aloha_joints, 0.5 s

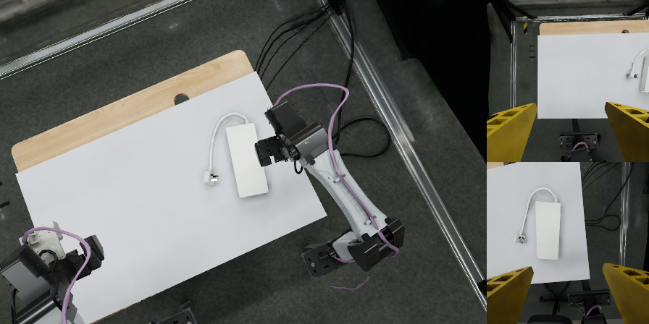R joints 9 89 89 -77 0 16, 312 -229 216, 23 3 -97, -11 -99 -6, 94. L joints 13 78 99 -83 7 11, 278 321 315, 47 -1 -88, 0 -100 1, 94. Camera 125 -34 1295, 18 -8 -98, -42 -91 0
[0.224, 1.359, 1.720, -1.454, 0.117, 0.188, 1.00, 0.165, 1.560, 1.558, -1.338, 0.007, 0.279, 1.00]

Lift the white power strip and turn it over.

[0.224, 1.359, 1.720, -1.454, 0.117, 0.188, 1.00, 0.298, 1.809, 1.601, -1.289, -0.034, 0.516, 1.00]
